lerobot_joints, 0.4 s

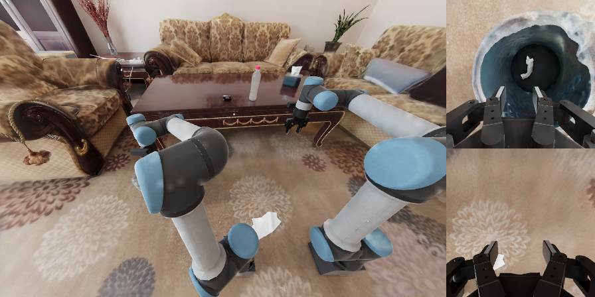R joints -178 -83 85 -92 -90 -8, 540 -104 475, -1 0 -100, 17 -99 0, 60. L joints -143 -69 86 -96 -91 -133, 384 701 337, -15 -12 -98, 16 98 -14, 37. Camera -164 341 970, 74 -2 -67, -1 -100 2
{"right_j1.pos": -178.3, "right_j2.pos": -82.8, "right_j3.pos": 84.7, "right_j4.pos": -91.6, "right_j5.pos": -90.1, "right_j6.pos": -8.2, "right_grip.pos": 70, "left_j1.pos": -143.3, "left_j2.pos": -69.2, "left_j3.pos": 86.1, "left_j4.pos": -95.8, "left_j5.pos": -90.5, "left_j6.pos": -133.4, "left_grip.pos": 44}

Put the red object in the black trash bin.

{"right_j1.pos": -178.3, "right_j2.pos": -82.8, "right_j3.pos": 84.7, "right_j4.pos": -91.6, "right_j5.pos": -90.1, "right_j6.pos": -8.2, "right_grip.pos": 70, "left_j1.pos": -152.7, "left_j2.pos": -69.8, "left_j3.pos": 83.5, "left_j4.pos": -99.9, "left_j5.pos": -93.8, "left_j6.pos": -142.5, "left_grip.pos": 52}
